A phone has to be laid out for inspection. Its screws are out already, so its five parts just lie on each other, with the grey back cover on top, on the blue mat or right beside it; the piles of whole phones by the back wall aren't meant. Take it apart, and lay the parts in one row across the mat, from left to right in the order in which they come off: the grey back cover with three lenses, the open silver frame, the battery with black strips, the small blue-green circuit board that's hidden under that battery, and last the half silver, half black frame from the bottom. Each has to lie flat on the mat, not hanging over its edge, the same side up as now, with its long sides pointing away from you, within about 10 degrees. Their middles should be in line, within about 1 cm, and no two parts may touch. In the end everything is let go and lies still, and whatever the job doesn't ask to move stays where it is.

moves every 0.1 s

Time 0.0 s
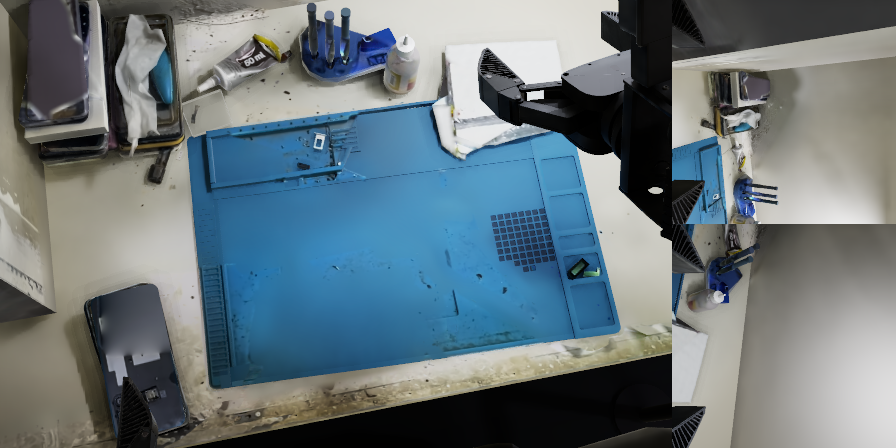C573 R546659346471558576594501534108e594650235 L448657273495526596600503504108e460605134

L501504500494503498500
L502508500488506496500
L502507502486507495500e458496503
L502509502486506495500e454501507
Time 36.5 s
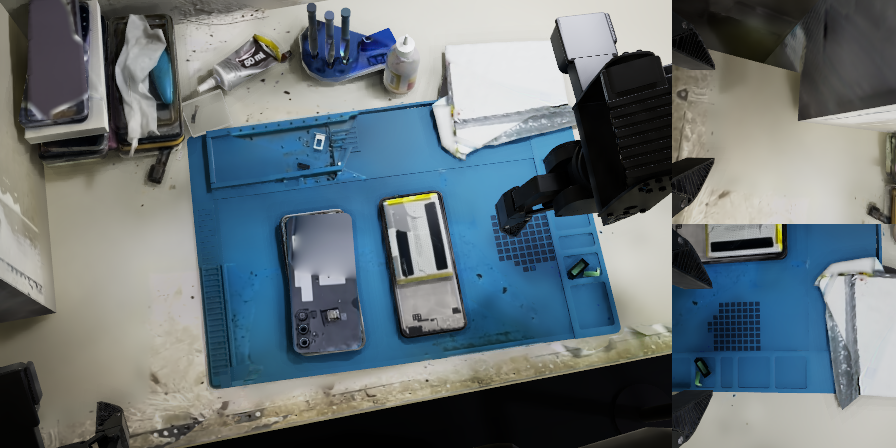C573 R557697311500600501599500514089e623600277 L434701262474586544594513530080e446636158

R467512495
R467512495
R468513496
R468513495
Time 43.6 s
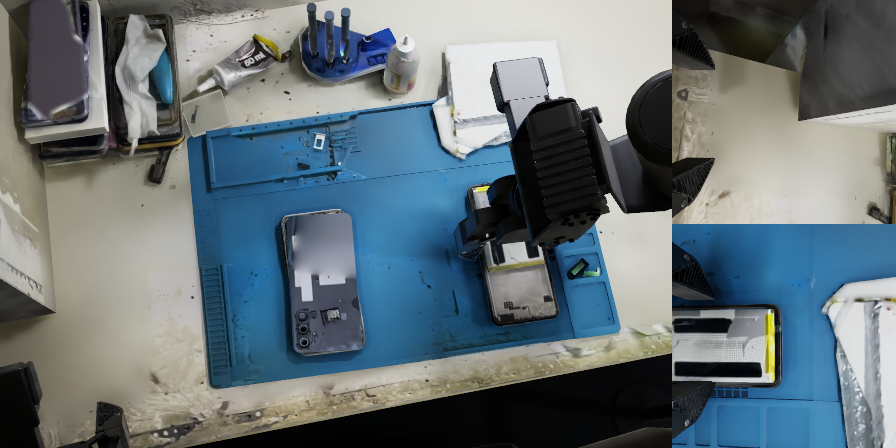C573 R549712310500600500599500515072e615607281 L434701262474586544594513530080e446636158

R500505500
R500502500
hold
hold
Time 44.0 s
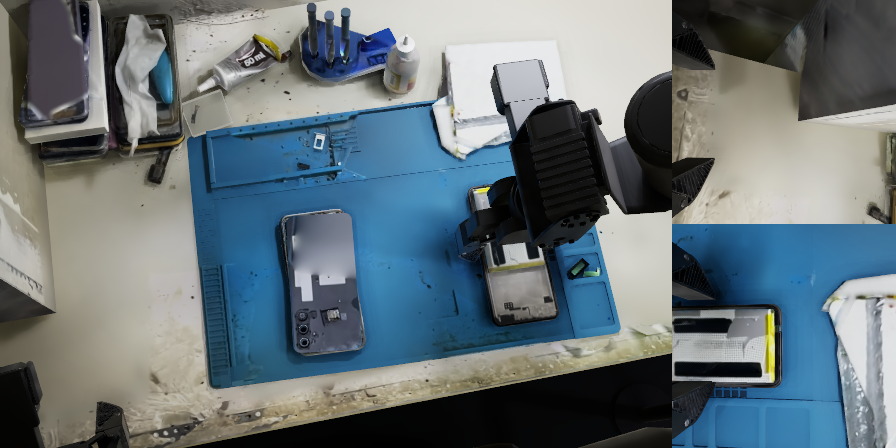C573 R550713310500600500599500515072e615608281 L434701262474586544594513530080e446636158

R499500500500500500514
R499500500500500500506
hold
hold
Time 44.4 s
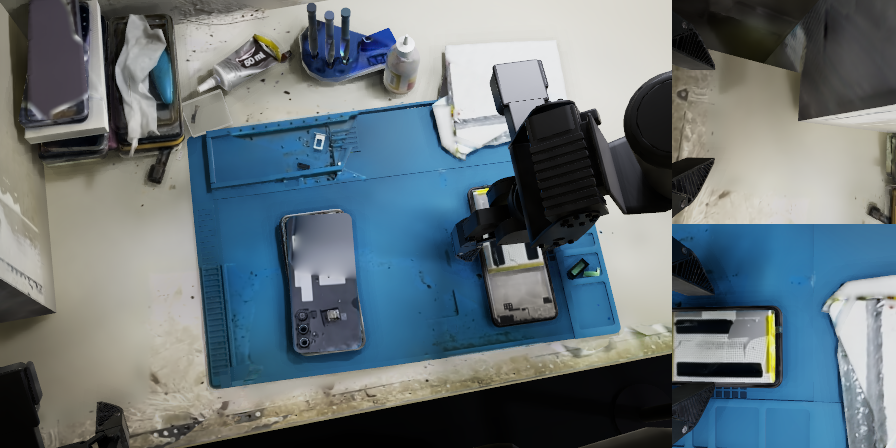C573 R549713310500600500599500515079e615608281 L434701262474586544594513530080e446636158

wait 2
R500493501
R500485502
R498485506
R498491509
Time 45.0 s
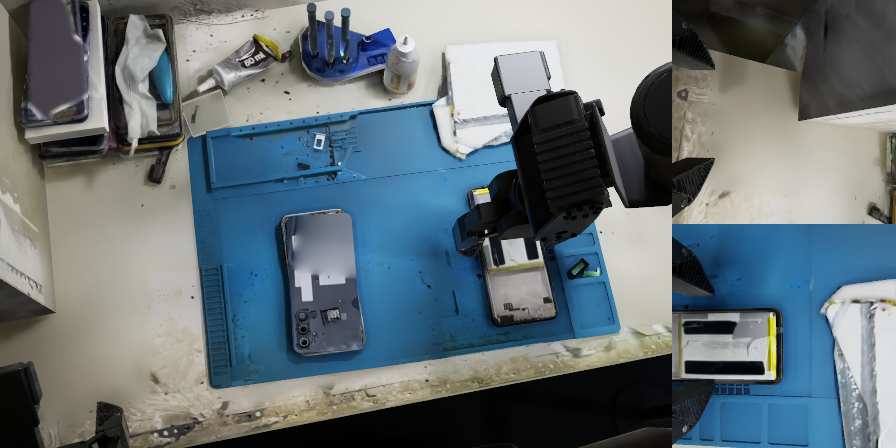C573 R549710310500600499599500515079e615606281 L434701262474586544594513530080e446636158

R499494509
R499495509
R498495509501499500500
R498495509
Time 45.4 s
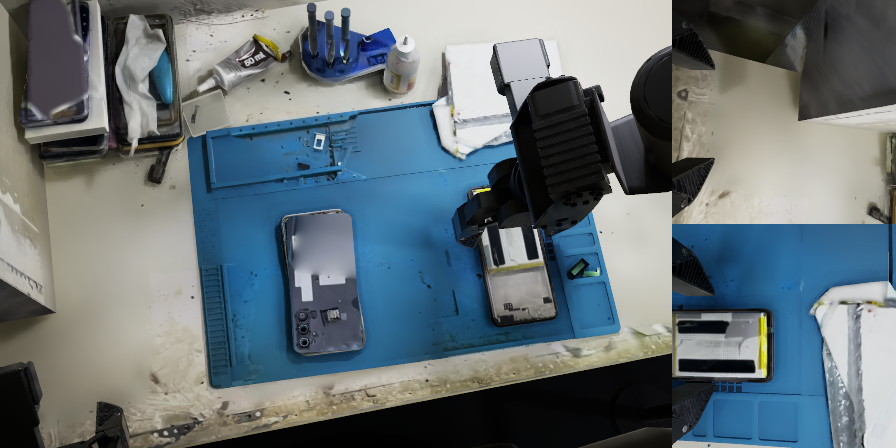C573 R549708313500600500599500516079e614606282 L434701262474586544594513530080e446636158

R498496506
R499497504
R499498502
R499498502
R499498502
R499498502
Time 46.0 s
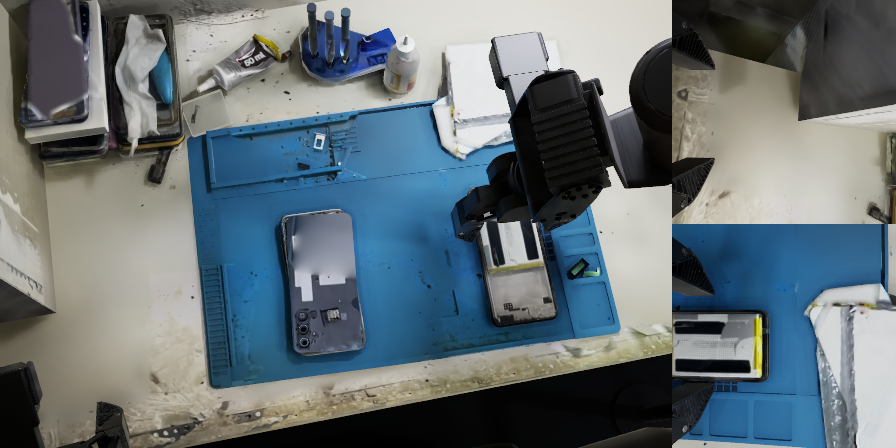C573 R549708314500600500599500516079e614606283 L434701262474586544594513530080e446636158

hold
hold
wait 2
R500504500
R501507500499500500500
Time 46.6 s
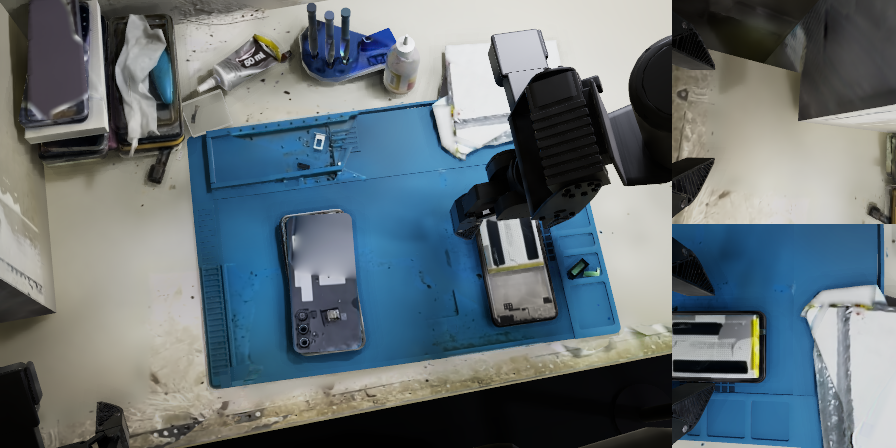C573 R549708315500600500599500516079e614606283 L434701262474586544594513530080e446636158

R501509499
R502509498498500500500
R502510497
R502509498
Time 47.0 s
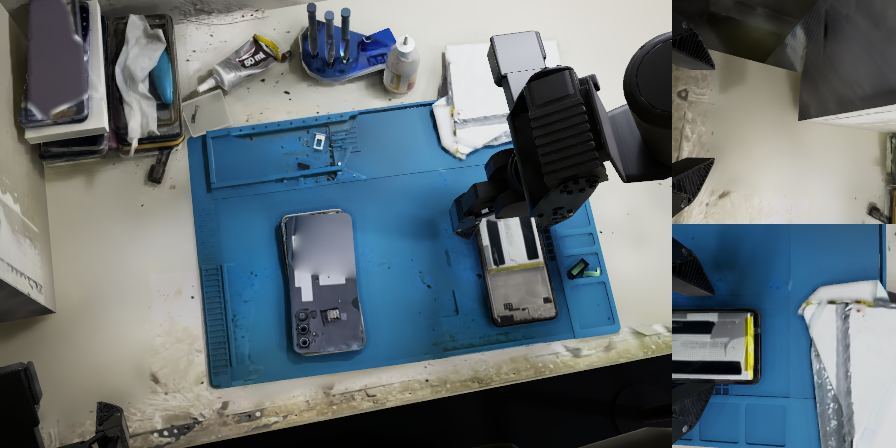C573 R549711315500600499599501515079e612607283 L434701262474586544594513530080e446636158

R501506497
R501503497
R501502497
R501502497
R501502498
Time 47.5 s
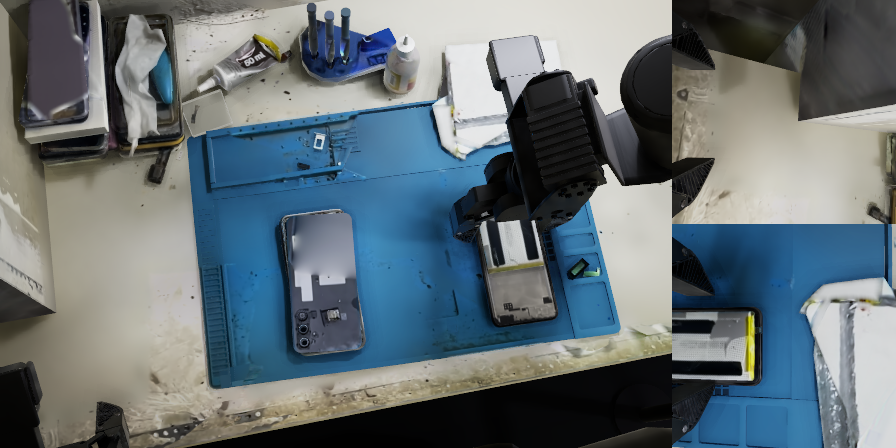C573 R549712315500600498599500516079e612607283 L434701262474586544594513530080e446636158

hold
hold
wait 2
R500500500499500500477
R500500500499500500477
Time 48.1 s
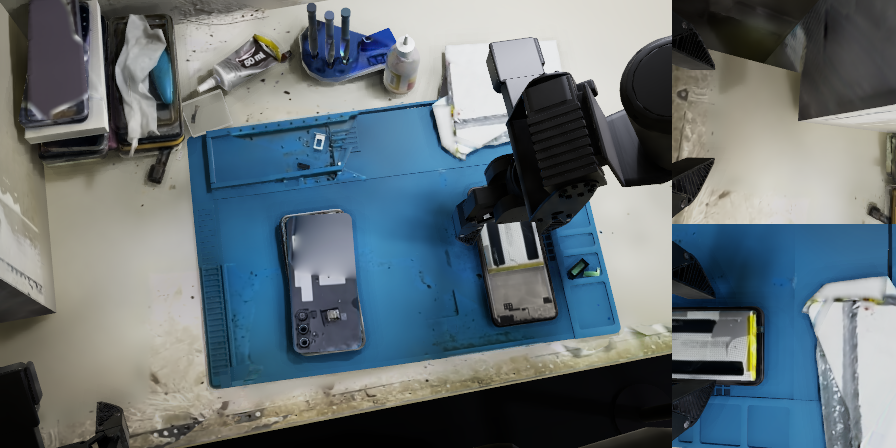C573 R549712314500600498599500516068e612607283 L434701262474586544594513530080e446636158

R500500501500500500482
R499499501500500500493
R500499501500500500495
R500499501500500500495
R500500501500500500495
R499488500500500500505
R497476499
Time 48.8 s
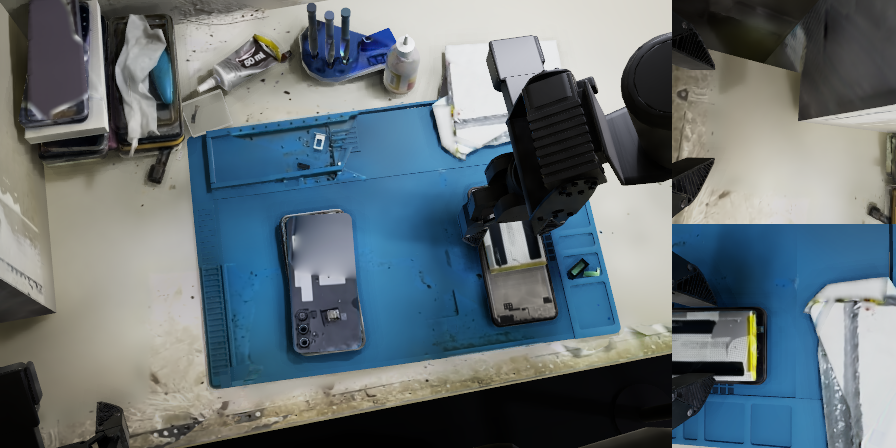C573 R549709313501600497599500516061e612607284 L434701262474586544594513530080e446636158

R484477497
R473485493
R465494487501500501500
R464499487
